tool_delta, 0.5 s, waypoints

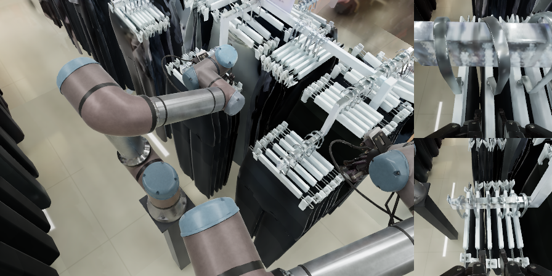R 400 805 430, -29 88 37, 78 0 62, 21. L -23 991 914, -29 88 37, 79 0 62, 24. Camera 2127, 0 84 55, 100 0 0

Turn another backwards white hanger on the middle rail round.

R500500500500500500499 L501499429500500500501
